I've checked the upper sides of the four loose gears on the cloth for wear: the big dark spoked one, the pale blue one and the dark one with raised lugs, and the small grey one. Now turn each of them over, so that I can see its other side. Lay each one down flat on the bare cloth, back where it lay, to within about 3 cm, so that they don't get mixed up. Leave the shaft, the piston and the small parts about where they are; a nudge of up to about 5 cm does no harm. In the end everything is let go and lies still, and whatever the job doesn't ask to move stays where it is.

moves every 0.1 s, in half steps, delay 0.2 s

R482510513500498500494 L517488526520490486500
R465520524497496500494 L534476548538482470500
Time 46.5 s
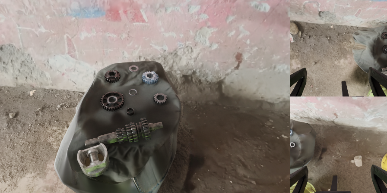C549 R579528322498590544600502501097 L404526322499588547600500501098

R426548537490486501490 L564482544548478455493
R404570542482480501493 L588482531555482445493
R388588544476476501490 L603486519554486435492
R385592544475476500493 L606484516554490429495
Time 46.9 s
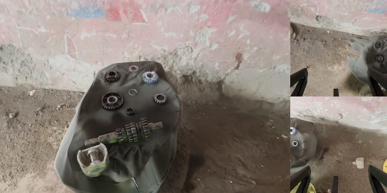C549 R569533326494592540599502511087 L410529325507581558599485509092

R388592541476476496491 L607482520550494425494
R388592538476476493494 L607480520545500421500
R390592534473474490493 L607474517543506418494
R392590531473474487500 L607470514540510418495
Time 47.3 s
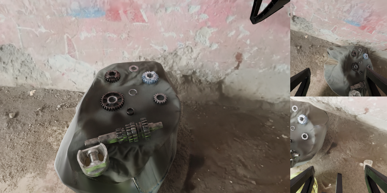C549 R548549333489597524596504528076 L426535323527563572588454508085

R394580532475472486500 L610462509536518417500
R395576531476472484500 L610456506536524417500
R394576535479474484500 L607452500533530417500
R394580535479476484500 L606450493530536419500
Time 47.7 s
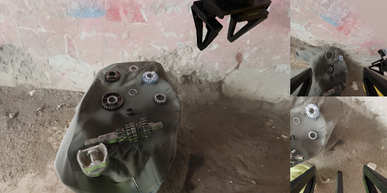C549 R526567340494600507589503546072 L443541323553538575561421497081

R397580535484482487500 L600450488527540425500
R402580532489488489500 L596454483523542429500
R431562518492492491500 L589466482516544436500
R453546510493498493500 L583478479510544442500
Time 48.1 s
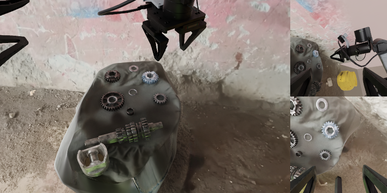C549 R507581349497600502583502556072 L458545322574514566530405487081

R486522497493500493500 L572488482504540453500
R500506492494502494500 L565502483499536462500
R509502486493502493500 L551498486500528472500
R510502484493502493500 L540502489499522482500
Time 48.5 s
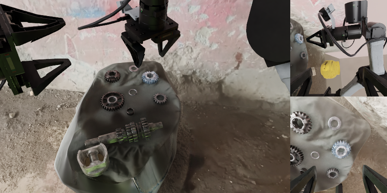C549 R502585351497600502582501557072 L468555322584507553511401495081

R509502486493502493500 L524484490506514486500
R509504486493502493500 L516472490510510490500
R507504487494500494500 L510470490511508492500
R506508489494500497500 L509474492510506493500
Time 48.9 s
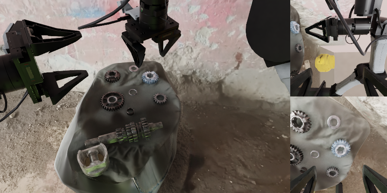C549 R503584351498600501583501556072 L472558321588504548505400499081

R501506493 L509478492509506494500
R501506496 L509482492507506496500
R500506497 L506488494506504497500
R500504497 L504492496
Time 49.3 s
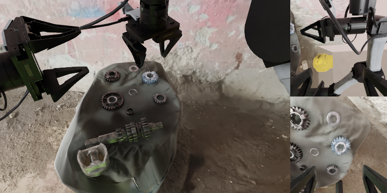C549 R503584350500600499583501556072 L473556321589501546503400497081

L501496499
hold
hold
hold
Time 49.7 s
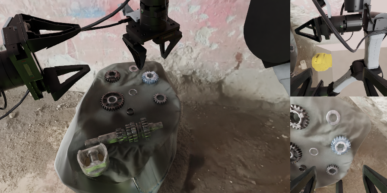C549 R504585349500600499583501556072 L473555320589499545502400494081

hold
R497496503
R497496503
R499494504
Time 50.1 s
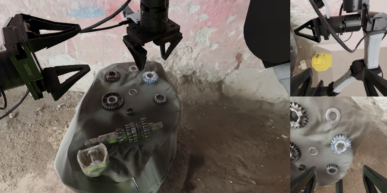C549 R504585349501600498583501556072 L473555320589499545502400495081

R491500520506500503500
R482506535510500504500
R480524540511500506500
R486548534507500504500
R496564516
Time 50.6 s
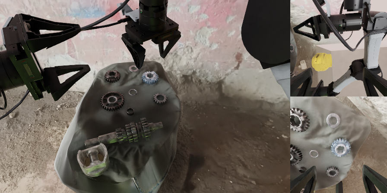C549 R502586352498600502583501556072 L473555320589499545502400495081

R501574507499500499500
R504572501497500497500
R504558504499500499500
R506546503
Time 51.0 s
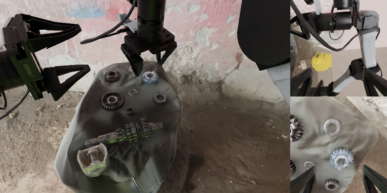C549 R502595352499600500583501556072 L473555320589499545502400495081

R506538500496500499500
R504526501
R503516506
R503512506
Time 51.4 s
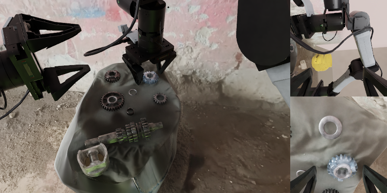C549 R502600351500600499583501556072 L473555320589499545502400495081

R503510506
R501510504
R503510506
R501506504500500500482
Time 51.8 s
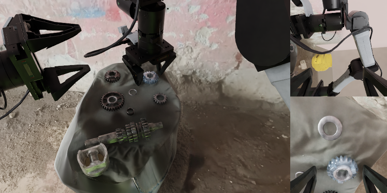C549 R502601351500600499583501556072 L473555320589499545502400495081

R500502506501500499482
R500502503500500500460
R501500501500500500460
R482482513507498510460
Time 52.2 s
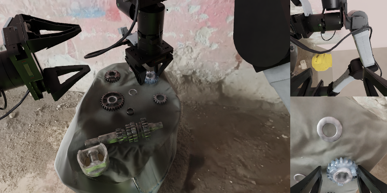C549 R502601352500600499583501556043 L473555320589500545502400495081

R462464527513498521460
R446428528525496540460
R435394522535492558490
R445370496539488571490
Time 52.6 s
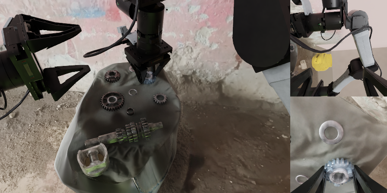C549 R500601353496600501583503556044 L473555320589500545502400495081

R452348486545486582490
R455346483551484588490
R455354483555480589490
R453366476556476588490
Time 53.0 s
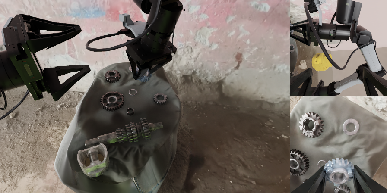C549 R498589345467594512577519560044 L473555320589500545502400495081

R452368469559470585490
R453364462562466585490
R455354460568464585490
R459350453570460582490
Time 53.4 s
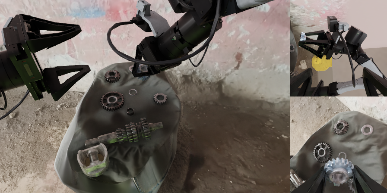C549 R496581336437574522563532571044 L473555320589500545502400495081

R463348446575458581490
R468350439576456577490 L509500489500508500500
R473354431579454574490 L517500477500516500500
R479362428579454568490 L527498462500524500500
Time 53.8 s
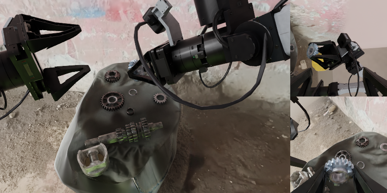C549 R493571325412541523537530588044 L473555320589500545502400495081

R486370424579454562490 L534496449500530500500
R490388428571458554490 L540494452501530499500
R492412435561462544490 L540494458501528499500
R494438449547470533490 L535494473501522499500
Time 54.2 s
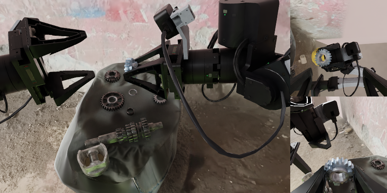C549 R492562317402516514517514598044 L477556315594500535502400496081

R497456460534478523490 L528490486503516500500
R500458472528486517490 L518484496504510499500
R501462479521490513490 L511484497506508497500
R503468483518494510490 L507490496504506499500
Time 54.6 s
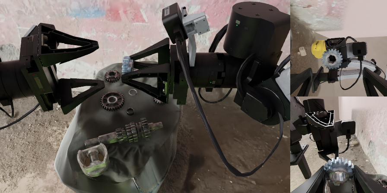C549 R491559313400505505506503600044 L481556312596501528502400497081

R503472486514494509490 L507490496504506499500
R503474486514496509490 L507486496506504497500
R503476486513496507490 L506486497504504499500
R503478489510498507490 L506488497504504499500
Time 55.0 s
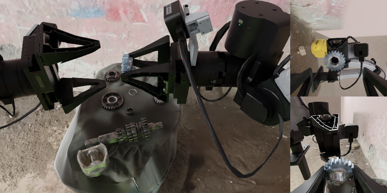C549 R491558312400503504504500600044 L481556312596501527502400497081

R503480492508498506490 L504490499
R501482496507498504490 L501494499
R501486496
R501492499
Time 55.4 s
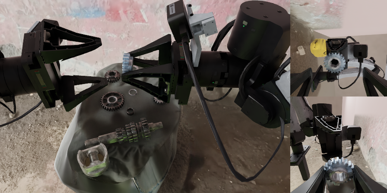C549 R491556311400501503502496600044 L482555312597500525501400495081

hold
hold
hold
hold
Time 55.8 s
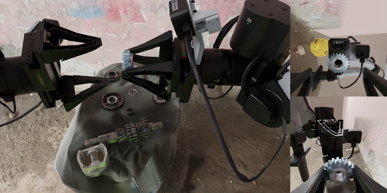C549 R491555311400500502502494600044 L483555312597500525501400495081

L516498504500496500500
L533498507501492499500
L547500504500494500500
L549506507499494501500
L538510510497494500500
L528514511496494501500
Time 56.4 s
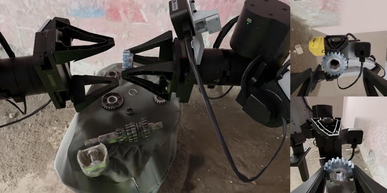C549 R491555311400500502502494600044 L490553310598499522500400493081

L513516513496492501500
L504510513499492501500
L499508513499494501500
L500508511
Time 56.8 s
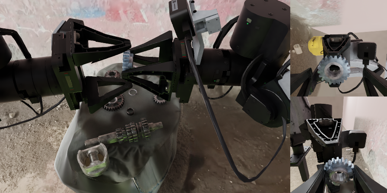C549 R491555311400500502502495600044 L493554310597500523501400494081

L499508510
L499510510
L500512508497496500460
L500508506497496500460
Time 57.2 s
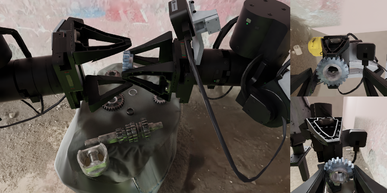C549 R491555311400500502502495600044 L493554310597500523501400494071

L499502504500498500460
L499498501500498500460
L499496501501498499460
L499498501501498499460
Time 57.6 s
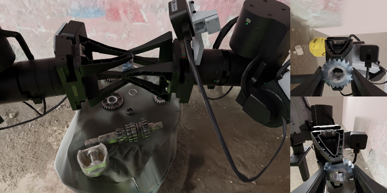C549 R491555311400500502502495600044 L493555311597501524502400495044

hold
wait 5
R500498500500502500535
R500498500500502500535
R524496499490498501531 L491544506496492524490
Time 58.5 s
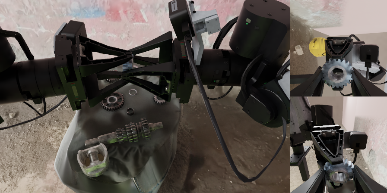C549 R491555311400500502502495600047 L493555311597500524502400495044

R548494494483494503500 L484596504490488549490
R574492512465506504500 L477602503498488569490
R586492527449518508500 L475586497510490578490
R572492527435524511500 L482558507521500581490
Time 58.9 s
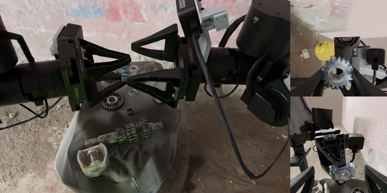C549 R497554312400499504504500600078 L491563314593515533517402496044

R555496521425524515500 L490542518525506582490
R540496517419522521500 L493550530522514588490
R537496523416526524500 L493560527517520591490
R538496530418528528500 L494572528511528593490
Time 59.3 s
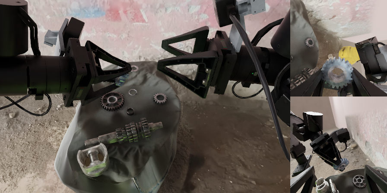C549 R507553316401497517515531594078 L490566320581541541551415484044

R540494531421530531500 L493580527504532595490
R540496528426528531500 L490578524500538593490
R540496526432526531500 L490572521498544592490
R535496521446522528500 L489566517493550589490
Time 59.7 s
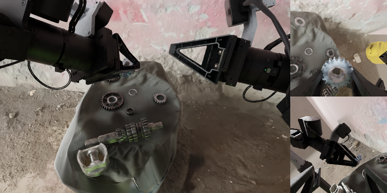C549 R512553319405494531520566572078 L492574330561568539579445472044

R531498517456520524500 L487564513488552588490
R524500513469516517500 L491562514486554582490
R520500509477512511500 L494558514483554576490
R516500507487508507500 L515560533486548559490
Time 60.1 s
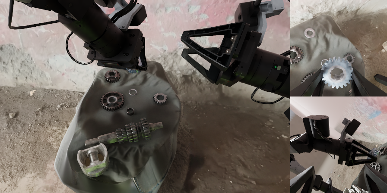C549 R516552321409493541517583553078 L496581341538587531586480453044

R511506506490506504500 L532560550490540544490
R508508506492506503500 L525570537490528530490
R507508504493504501500 L511580517487518521490
R506508503496504501500 L490570484483512517490
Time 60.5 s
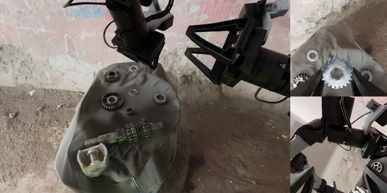C549 R517551321410492543516585549078 L503591355523593528579499438044

R506508503 L486554475482508513490
R506506503 L489528475484506507490
R504504504 L492512475486504506490
R503504503 L492510475487504504490
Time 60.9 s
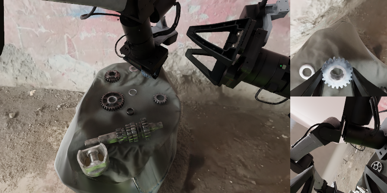C549 R517552321411492544516586548078 L503600355519595525576502435044

R501504501 L492510475487504504490
L492510475487504504490
L492510475486502506490
L492510475486502503490
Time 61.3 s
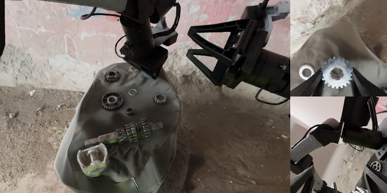C549 R518552322411492545516587548078 L503600355519595525576502435044

L493508479489502503490
L497504486492502500490
L500502492
L501500496
